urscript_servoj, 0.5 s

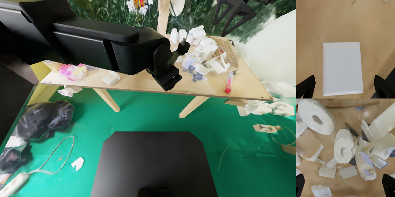R joints -117 37 123 -65 71 -63 -75, 618 -250 138, 1 11 -99, -99 10 1, 99. L joints 87 -18 -93 124 88 49 -62, 453 -44 18, 22 -36 -91, -84 -54 1, 76. Torso joints 300. Base. Camera 220 26 277, 50 0 -87, 0 -100 0
servoj([-2.0477, 0.6457, 2.1442, -1.1361, 1.2440, -1.0982, -1.3120]) # right
rq_move(3) # right
servoj([1.5202, -0.3224, -1.6275, 2.1693, 1.5407, 0.8530, -1.0787]) # left
rq_move(62) # left
set_torso([0.300])
set_base([0.000, 0.000, 0.0000])

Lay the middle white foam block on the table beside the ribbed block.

servoj([1.5918, -0.3353, -1.5551, 2.1976, 1.6011, 0.8604, -1.1582]) # left
rq_move(60) # left
